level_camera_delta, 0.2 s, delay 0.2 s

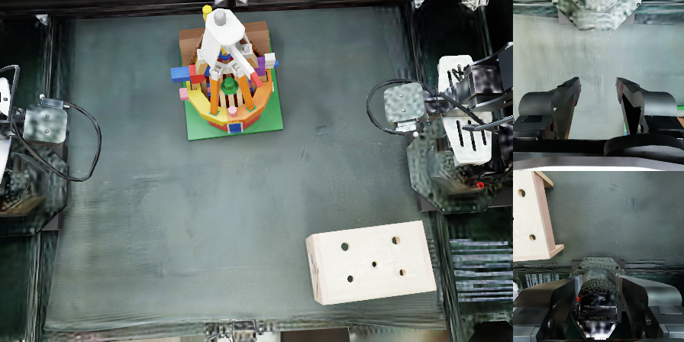R 283 621 207, -3 100 0, -5 0 100, 40. L -363 628 177, 0 100 0, -6 0 100, 38. Camera 901, 0 97 23, 100 0 0

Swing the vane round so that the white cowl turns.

done
